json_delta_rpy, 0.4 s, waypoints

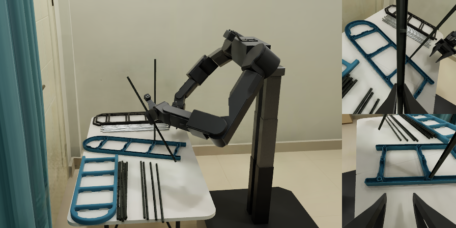R 338 -266 86, 30 84 -44, 94 -34 0, 40. L 474 5 245, 23 -80 -55, -86 -43 27, 9. Camera 560 1785 917, -10 -93 -34, -99 10 0

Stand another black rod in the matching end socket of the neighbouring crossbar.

{"right": {"position": {"x": 0.0, "y": 0.0, "z": -0.2}, "rotation": {"roll": 0.0, "pitch": 0.1, "yaw": 0.0}}, "left": {"position": {"x": -4.7, "y": -61.0, "z": 40.3}, "rotation": {"roll": -26.7, "pitch": 6.1, "yaw": 12.4}, "grip": 0.00}}
